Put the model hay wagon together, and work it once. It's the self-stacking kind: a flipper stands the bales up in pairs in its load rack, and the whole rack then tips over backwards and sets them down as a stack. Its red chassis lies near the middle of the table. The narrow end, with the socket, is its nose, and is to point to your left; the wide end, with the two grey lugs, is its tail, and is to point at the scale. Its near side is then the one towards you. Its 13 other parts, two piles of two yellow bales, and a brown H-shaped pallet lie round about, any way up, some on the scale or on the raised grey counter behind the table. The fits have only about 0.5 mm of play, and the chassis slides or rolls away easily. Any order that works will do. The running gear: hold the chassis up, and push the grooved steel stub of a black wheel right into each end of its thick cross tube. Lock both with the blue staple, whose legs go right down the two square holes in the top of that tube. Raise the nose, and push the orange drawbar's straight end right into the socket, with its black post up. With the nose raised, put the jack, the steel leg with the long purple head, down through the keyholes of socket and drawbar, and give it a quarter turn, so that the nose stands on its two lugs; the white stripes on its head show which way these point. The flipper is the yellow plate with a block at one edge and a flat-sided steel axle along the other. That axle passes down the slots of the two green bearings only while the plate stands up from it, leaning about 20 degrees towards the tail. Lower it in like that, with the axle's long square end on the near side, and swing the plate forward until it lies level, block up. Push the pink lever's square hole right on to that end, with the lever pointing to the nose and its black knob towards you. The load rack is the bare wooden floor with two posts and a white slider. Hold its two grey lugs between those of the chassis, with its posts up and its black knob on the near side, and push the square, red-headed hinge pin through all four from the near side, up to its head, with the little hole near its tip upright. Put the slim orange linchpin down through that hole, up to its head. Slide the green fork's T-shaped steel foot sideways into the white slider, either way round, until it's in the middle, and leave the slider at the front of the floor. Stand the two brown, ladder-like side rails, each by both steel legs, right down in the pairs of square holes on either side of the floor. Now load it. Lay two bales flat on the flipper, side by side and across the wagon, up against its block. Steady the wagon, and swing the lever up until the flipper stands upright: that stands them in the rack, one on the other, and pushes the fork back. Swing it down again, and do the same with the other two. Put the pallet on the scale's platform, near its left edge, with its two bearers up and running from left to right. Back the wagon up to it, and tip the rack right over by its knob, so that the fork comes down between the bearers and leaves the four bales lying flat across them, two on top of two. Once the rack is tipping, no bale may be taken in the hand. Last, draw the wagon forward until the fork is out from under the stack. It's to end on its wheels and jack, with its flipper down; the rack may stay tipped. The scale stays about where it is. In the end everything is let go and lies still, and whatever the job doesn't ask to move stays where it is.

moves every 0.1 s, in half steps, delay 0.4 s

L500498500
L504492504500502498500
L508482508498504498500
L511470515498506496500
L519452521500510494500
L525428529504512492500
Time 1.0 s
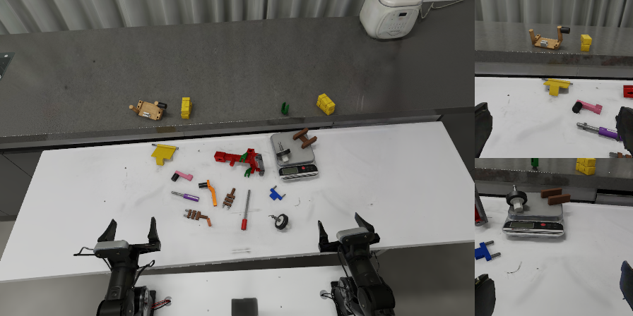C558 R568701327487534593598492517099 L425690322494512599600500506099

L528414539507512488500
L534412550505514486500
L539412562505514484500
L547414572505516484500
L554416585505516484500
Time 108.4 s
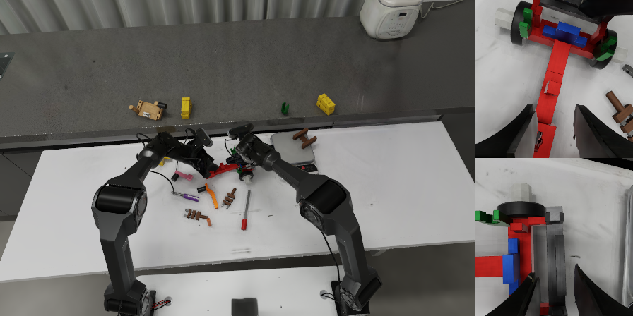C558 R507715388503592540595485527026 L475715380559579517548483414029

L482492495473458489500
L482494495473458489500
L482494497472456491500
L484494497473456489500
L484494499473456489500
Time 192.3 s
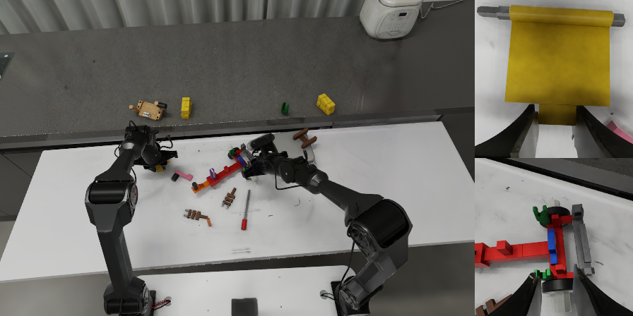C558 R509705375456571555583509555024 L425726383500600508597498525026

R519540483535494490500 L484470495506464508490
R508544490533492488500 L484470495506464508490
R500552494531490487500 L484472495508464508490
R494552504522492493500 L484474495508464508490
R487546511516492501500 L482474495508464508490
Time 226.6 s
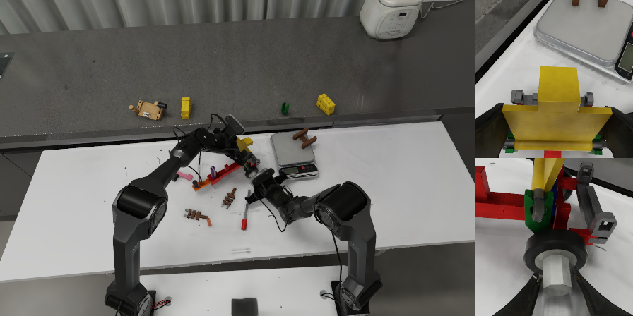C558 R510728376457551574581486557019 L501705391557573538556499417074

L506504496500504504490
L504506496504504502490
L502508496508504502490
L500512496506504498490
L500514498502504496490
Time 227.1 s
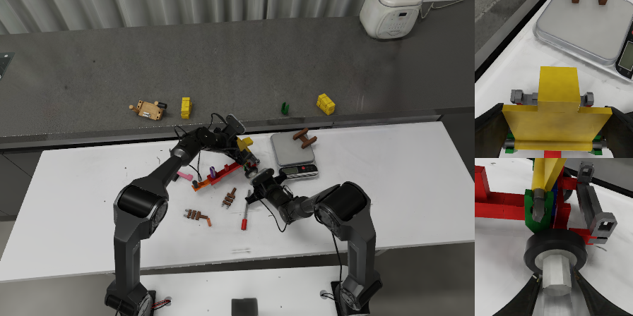C558 R510728376456551574581486557019 L502705391556574537556499417074

L500516498498504498490
L502518500494502502490
L504520498494500506490
L508520498494498508490
L506520496498500506490
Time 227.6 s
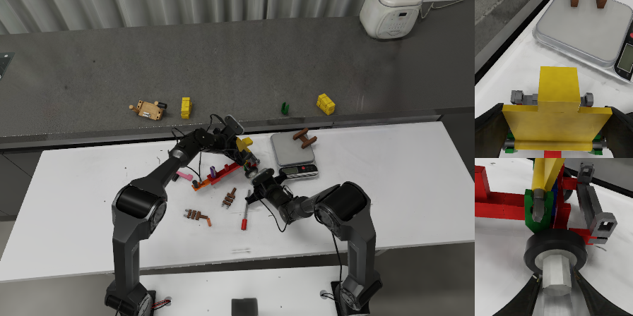C558 R510728376457551574581486557019 L501705391559571538556499417074

L506522496502500504490
L506522496
L506520496
L506522496
L506522496
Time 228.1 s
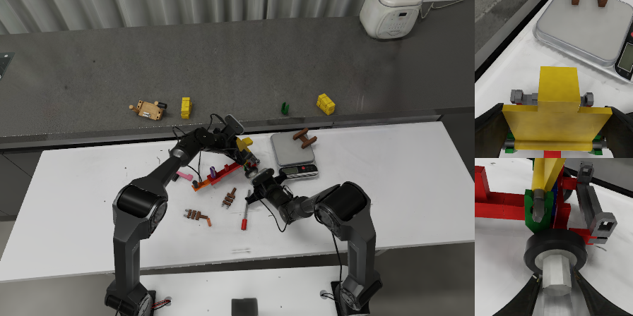C558 R510728376457551574581486557019 L501705391558572538556498417074

L506522496
L506522496
L506522496
L506522496
L506522496
L506522496
L506522496
L506522496
L506522496
L504518496498502506490
L500516496498502508490
L500514496496500508490
L498510496496500510490
L498516496496502508490
L500520498498502506490
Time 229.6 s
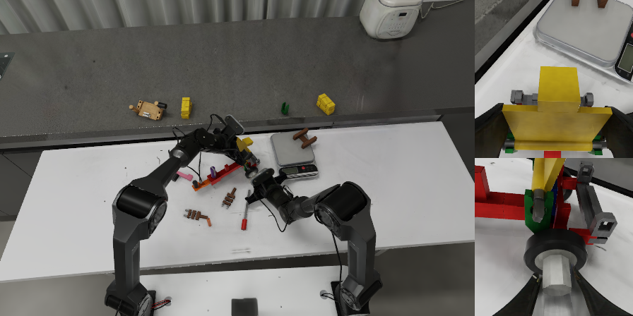C558 R510728376457551574581486557019 L501705391557572538556499417074

L502518498
L500518498
L502518498
L502518498
L500518498
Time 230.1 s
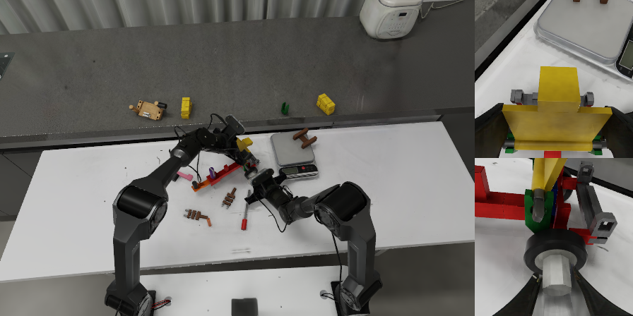C558 R510728375456551574580486558019 L501705391556574538557499418074

L502518498
L502518498
L500518498
L500518498
L502518498
L502518498
L502518498
L500518498
L502516498498502508490
L502512500496502510490
L504512500494500510490
L504512500493500512490
R502504500 L504504498494502510490
R502504500 L504506498494502510490
R502504500 L504506498496502508490
R502504500 L504508496498502508490
R502504500 L502506496500502506490
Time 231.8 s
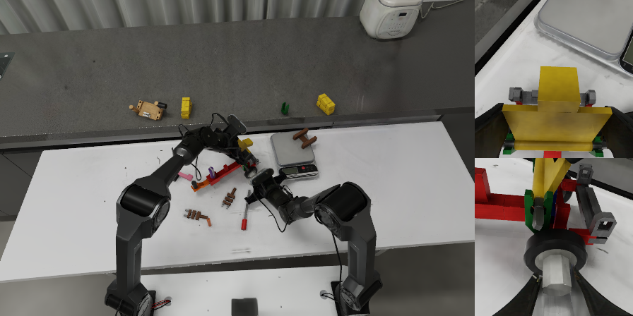C558 R510728376456551574580485558019 L501706391552577536557499418074

L502506496
L502506496
L502506496
L502506496
L502506496
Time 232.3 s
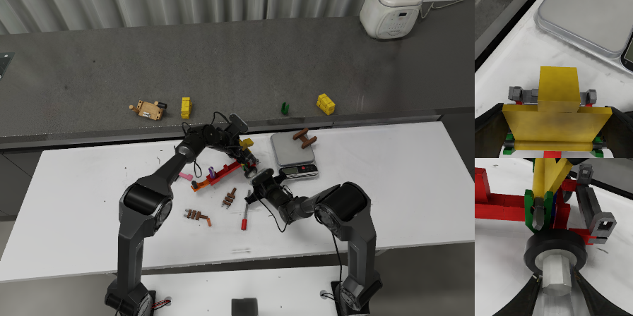C558 R510728376456551574580485558019 L501707391550579534557499418074

L502506498
L502506496
L502506498
L500506498
L502506498
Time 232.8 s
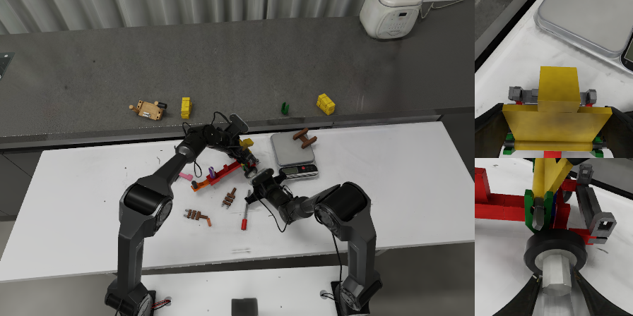C558 R510728376456551574580485558019 L502707391550580534557500418074

L500506496
L500506498
L488500493496502504507
L477492489492502506500
L467492480490502510500
L459494472487502513500
R506502502 L454498466485502515500
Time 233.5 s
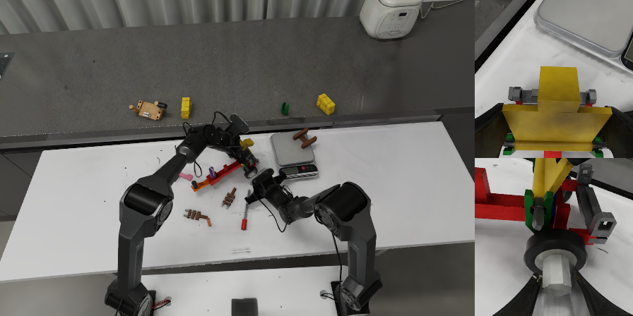C558 R510728376456551574580485558019 L502707391550580534557500418074

R508502502 L448500461485502517500
R512502507 L444506461485502517500
R516502509500506500490 L440512457485504519500
R518502509498508500490 L440520457487506517500
R519502511498508502490 L436530455487508515500
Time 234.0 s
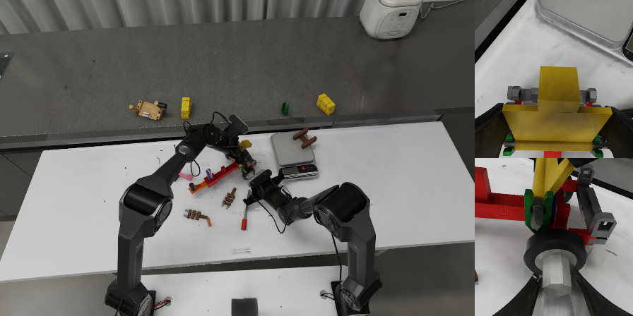C558 R507728374453551573578485561019 L499707390546583532558499419074

R521502513498510502490 L438540455487508513500
R521502513498510502490 L438548455485510515500
R521502513498510502490 L438552455483512517500
R521502513498510502490 L440554455481512519500
R521502513498510502490 L440560455479512519500
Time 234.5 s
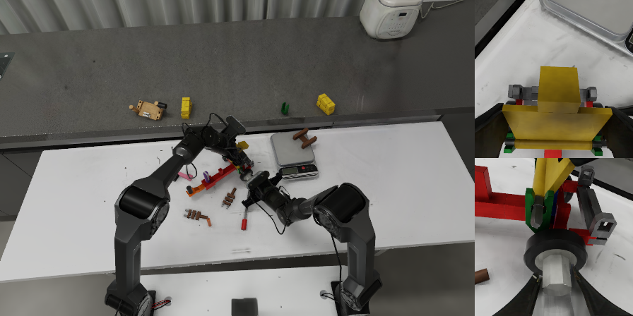C558 R506728373452550572576483563019 L497706388544583534560501420074

R521502513498510502490 L440566457479512519500
R521502513498510502490 L440570455479512521500
R521502513498510502490 L438576455479512521500
R521502513498510502490 L438578455479512521500
R521500513498510502490 L440576455477512521500
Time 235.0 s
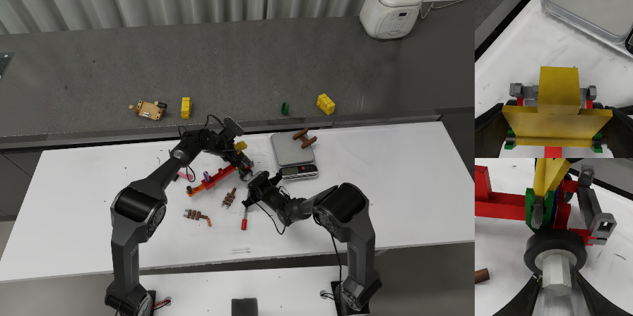C558 R506728373452550572576483563019 L496706388546581536561501421074

R521500511498508502490 L440576457477512523500
R519500511498508502490 L440576457475512523500
R519500511498510502490 L440576457475512523500
R519500511498508502490 L440576455475512523500
R519500511498508502490 L440576457475512523500
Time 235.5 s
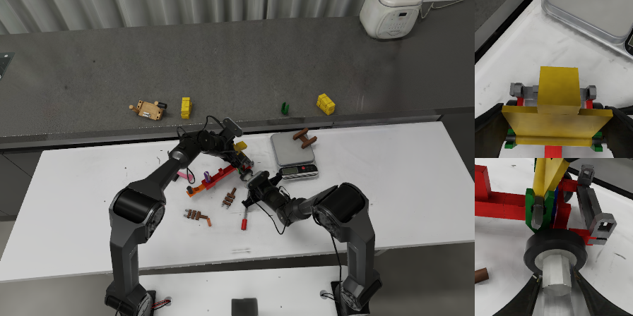C558 R506728373452551572576483563019 L496706387547580537561502421074

R519500511498508502490 L440576457475512523500
R519500511498508502490 L440576457475512523500
R519500511498508502490 L440576457475512523500
R519500511498508502490 L440576457475512523500
R519500511498508502490 L440576457475512523500
R519500511498508502490 L440576457475512523500
R519500511498508502490 L440576457475512523500
R519500511498508502490 L500500500500500500500
R519500511498508502490
R519500511498508502490 L492508496
R512500507498506502490 L486512489494502506500
R508500502 L483512487494504506500
R506500502 L483512487492504506500
R506500502 L483512487492502506500
R506500502 L483512487494502506500
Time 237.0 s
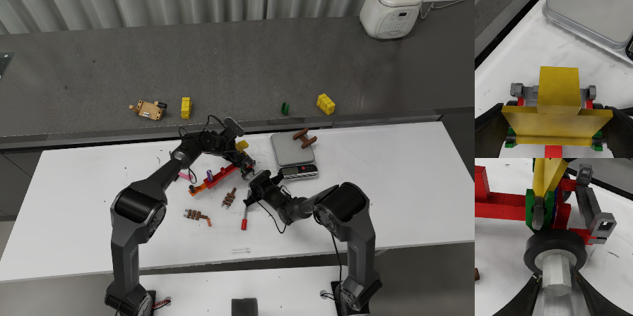C558 R508728374453551573577483561019 L497706388547579539561503421074

R506500502 L482510491494502504500
R506500502 L486512491490502508490
R506500502 L490512490485502511490
R506500502 L490512492481502515490
R506500502 L492514492481502517490
R506500502 L488514491483502513490
R506502502 L486512491487502511490
R506500502 L486514491490504508490
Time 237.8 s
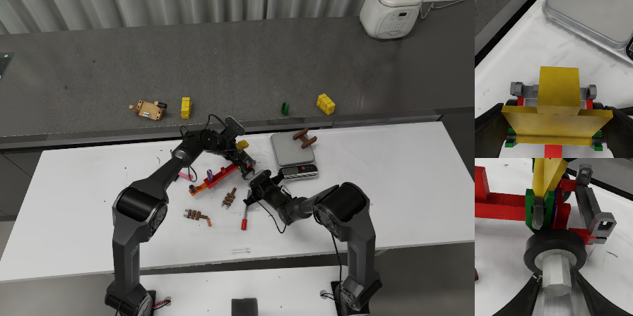C558 R508728374454551573578484561019 L498706389546581537562501421074

R506500502 L486514491490504504490
R506500502 L486514489492504504490
R506502502 L486514489492504504490
R506502502 L484514489492502506490
R506502500 L484514489492502504490
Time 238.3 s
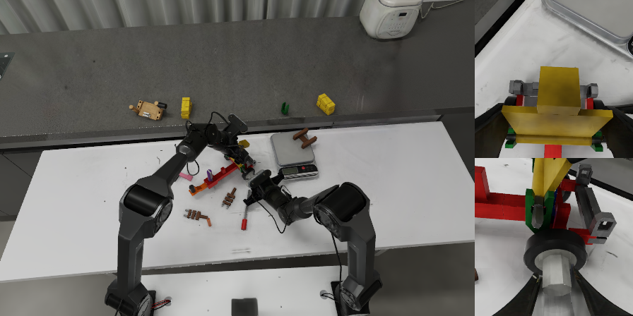C558 R508728374454551573578484561019 L498707389542585532562499421074

R504502502 L486514489492502504490
R504502502 L486514489492502504490
R504502502 L484514489492502504490
R506502502 L484514489492502504490
R504502502 L486514489492502504490
R504502502 L484514489492502506490
R504502500 L484514489492502506490
R504502500 L486514489492502504490
R504502502 L486514489492502504490
R504502502 L486514489494502504490
R504502500 L482512489500502496490
R504502500 L479510487507500488490
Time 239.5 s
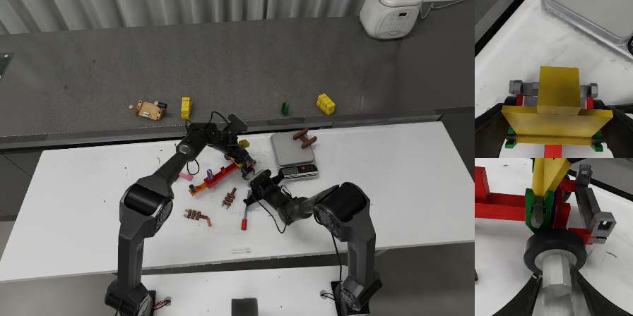C558 R508728374454550573578484561020 L498707389542585531561499421074

R504502500 L477510487511500482490
R504502500 L475512487513500481490
R504502500 L477512487511500482490
R506502500 L477512487511500484490
R504502500 L481514487504500490490
R504502502 L482516489
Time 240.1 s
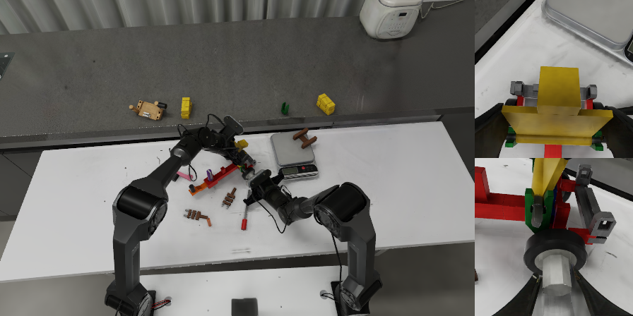C558 R508728374454550573578484561020 L497706389551578538561498421074

R506502502 L484516491
R506502502 L484516491
R506504502 L484516491
R506504500 L484516491
R506504500 L484516491
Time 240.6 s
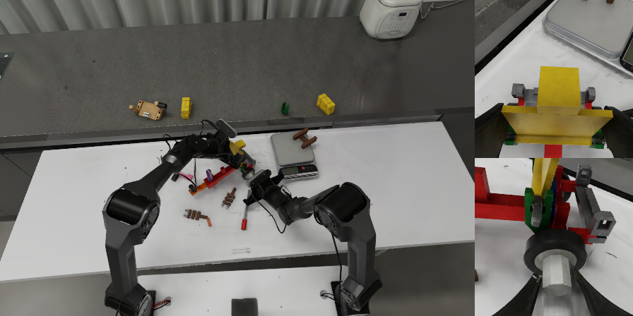C558 R508727374454550573578484561020 L496705388557571542562497421074

R506504502 L484516491
R506502502 L484518491
R506502502 L484516491
R506504500 L484516491
R506504500 L484516491
R506502502 L484516491
R506504502 L481512483492502510507
R506504500 L475508477487502515500
R506502502 L465510468481502523500
R504502500 L461510468479504527500
L461512470479500527500
R496502498 L465512472479498525500
R492502494 L473506479483498521500
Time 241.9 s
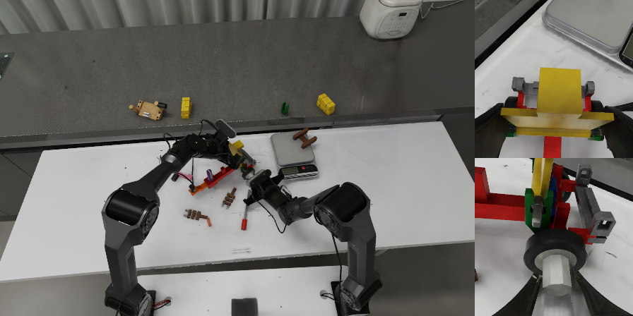C558 R508728375454551573578484560020 L494706386553576538560498420074

R492502494 L477504483485498519500
R492502494 L481504485489496514500
R494504494 L483504487494494510500
R494504496 L488500491496494504500
R496504496 L488506489496494502500
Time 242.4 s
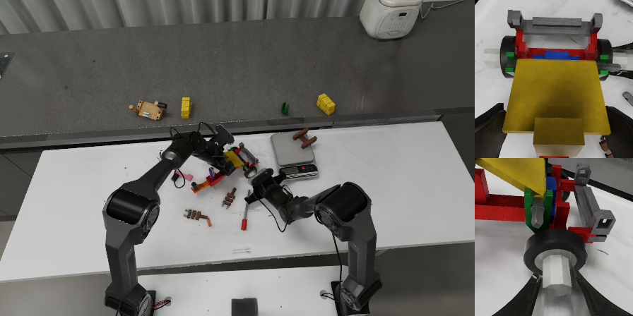C558 R510727375455550574580485558020 L485712380537590524558498419074

R496502496 L487512487496494500500
R496502498 L485514485
R496504498 L490506490
R498502498 L494502494
L494502494
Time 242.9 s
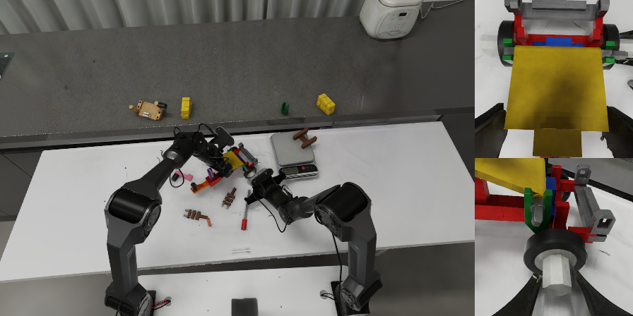C558 R509727375455550574580485559020 L483714379533592522559499419074

L492506494
L492510492
L492506492
L492504494
L492504494
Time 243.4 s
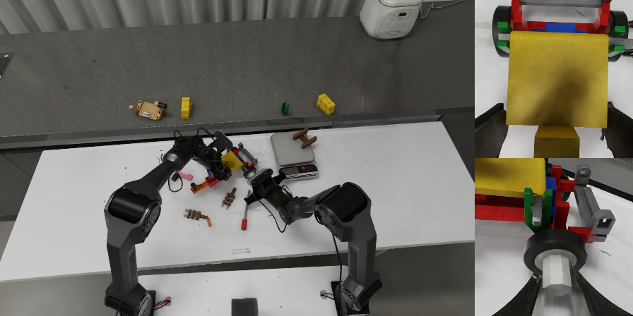C558 R509727375455550574579485559020 L483717378533592523559499420074

L492504494
L492504494
L492504494
L492504494
L492504494
L492504494
L492504494
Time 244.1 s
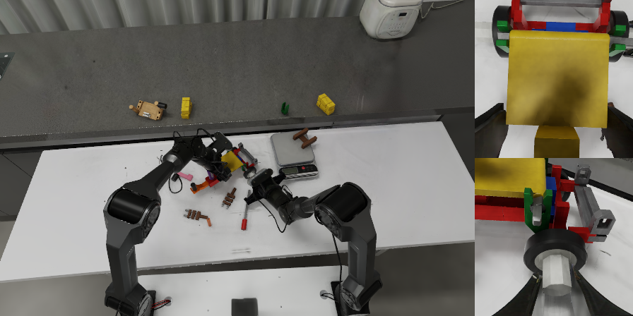C558 R509727375455550574579485559020 L483717378533591524559499420074

L492504494
L492504494
L492504494
L492504494
R500504498 L488504491496498500490
R500506498 L484504491
R500506500500500500514 L484504491496498500514
R502506500500500500510 L486504491498498502511
R502506500500502500507 L492500496500498500506
R494512492 L511480515508498496500
R492514490496496496500 L521472521510498492500
R492514490496496496500 L523470521512496493500
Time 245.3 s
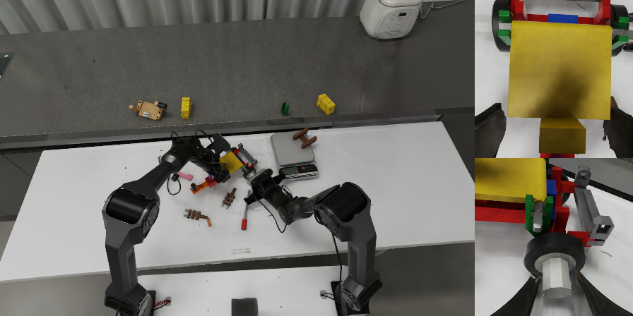C558 R510726376455549575580485558030 L479721374531593517559495420085

R494514490498496496500 L521472521510496492500
R494512492 L519476517508498494500
R496508492 L516480511506498494500
R496504494 L510486504
R498502496 L506492502
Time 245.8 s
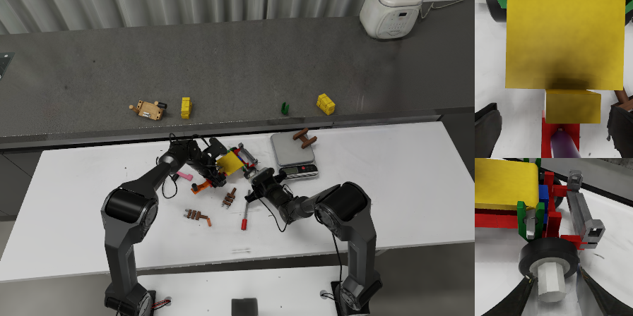C558 R510727376456549575581485557029 L477721374530594518560496420085

L502494500
hold
hold
hold
hold
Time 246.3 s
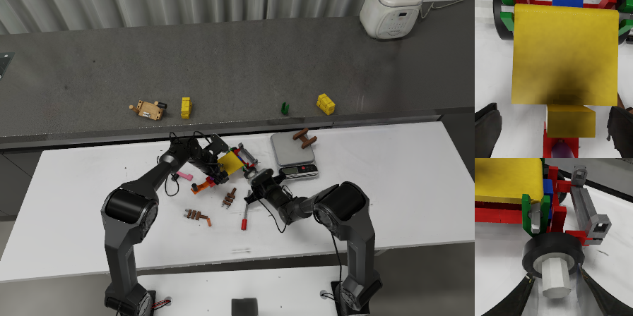C558 R509728376456549575580485558029 L479719376532592521560497420085

hold
R505490488 L494486496
R507478478498500498500 L488472491
R511462471 L483458487
R514452467 L477450485
R526446469496504502500 L473452483496498504500
R533444472494506504500 L469454484496496506500
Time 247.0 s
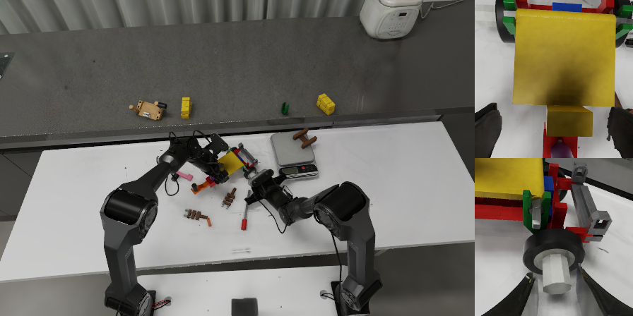C558 R510727374456550574580484558029 L480716376533592522560497420085

R545442478486512509500 L473470485496492506500
R557442485479518513500 L479486483494490506500
R553456491479518513500 L483496485494490506500
R555460491477520515500 L483506483494488508500
R559460489473522517500 L481510481494486508500
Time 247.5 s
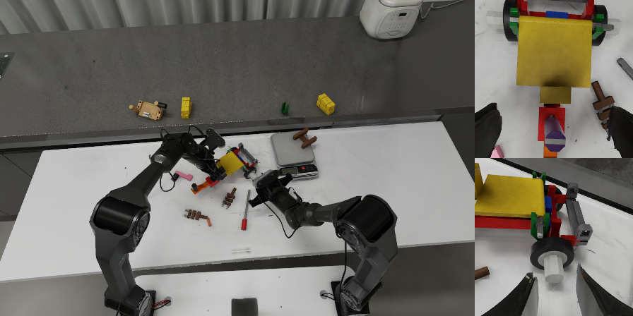C558 R514715368456550574581487557029 L477706373533592522562497421085

R546472492477518513500 L485512483494490506500
R547470490475518515500 L485512485494490506500
R551460490475520519500 L483512485494486508500
R557448489471524523500 L481514481494484508500
R557446487469522523500 L481514481496482508500
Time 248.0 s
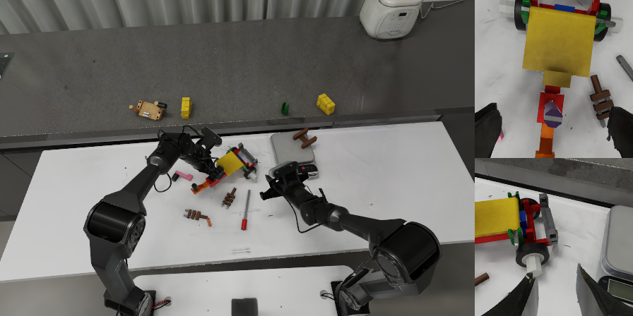C558 R525704366460555573589502546029 L475704370529593523569497428085

R555446483469520523500 L479514481496482508500
R551446478469520525500 L479514483498480508500
R547446476469518525500 L477516485498478508500
R543446476467518524500 L475516485498476508500
R541444476467518526500 L473516485498474508500
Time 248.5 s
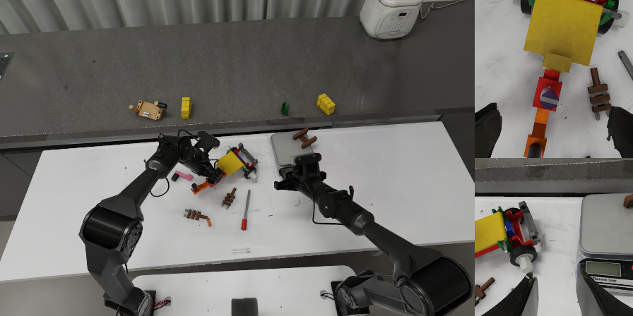C558 R535693363463560571593520532029 L473704367525594524576496435085

R537446476469516525500 L473516485500474508500
R523466481475510519500 L477516489500482508500
R515478485477508517500 L475516489502480508500
R513482489477506515500 L469518486502476508500
R506490492481504513500 L465518486504470506460
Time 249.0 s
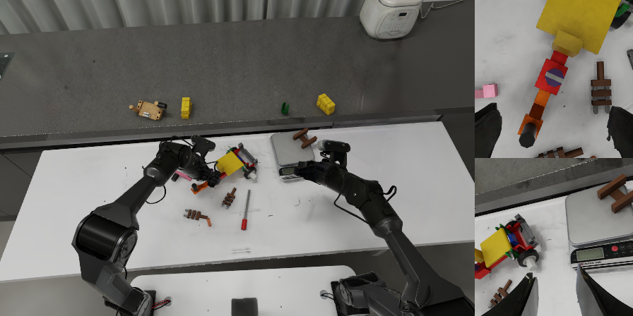C558 R547677359463565566591539513029 L470704363518595527587497451085

R498498494485502511500 L461520486504468506460
R492508496488500509500 L462522490506470506467
R490510498488500507500 L466524492504474506486
R490510498490500508500 L470522497504480506500
R490510498490498508500 L474526501504486506500
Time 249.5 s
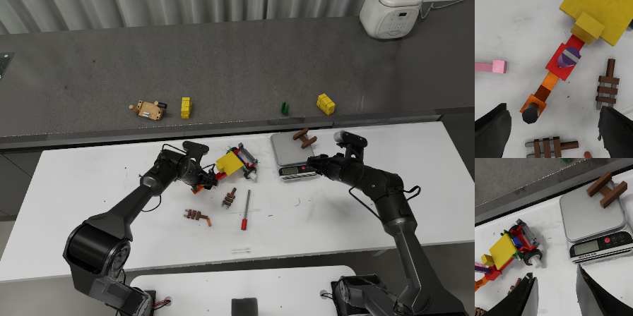C558 R550672358462567564589545506029 L466704359513594531594498466060

R492510500490498506500 L478528505504492506500
R494508502494500504500 L480532507502494508500
R498506502 L480532507502494508500
R500504500 L482526507502498508500
R500504500 L484524505500500508500
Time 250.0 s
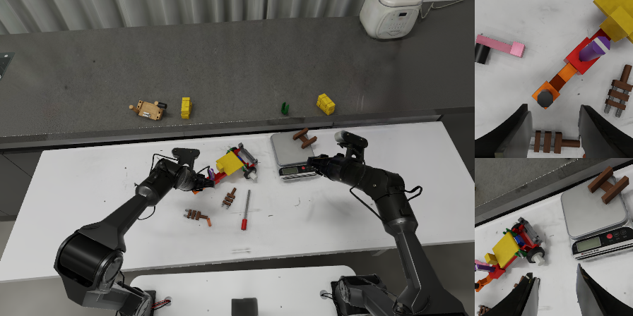C558 R550672357460568562588548504029 L462705356508593536599497485037

L486518507500502508500
L486518507500502510500
L486518507500504510500
L486518505500504510500
L490518506500504508500
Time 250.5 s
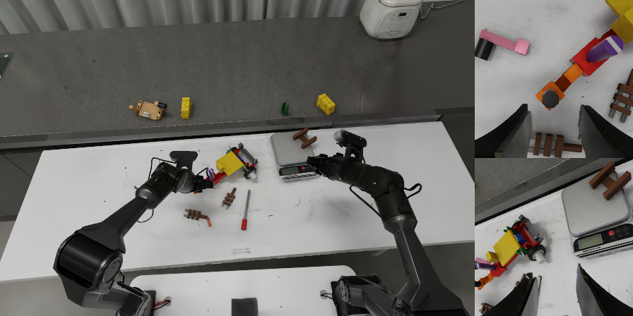C558 R549672357460569561588548504029 L461707356507592537599497488037

L492516504498502506500
L494512502
L496508500
L498504500
hold
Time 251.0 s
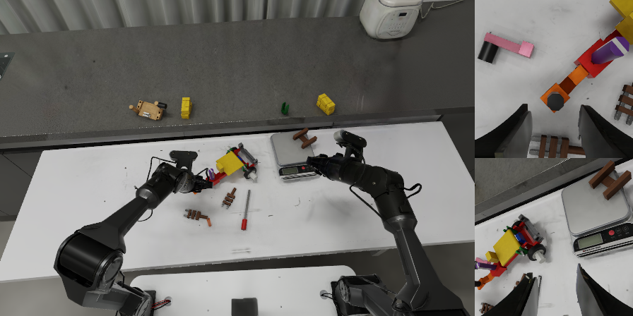C558 R549673357460569561588548503029 L460708357505592538599500487037

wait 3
L502514504
L504526510
L503530512
L503526512502498498500
L502520510
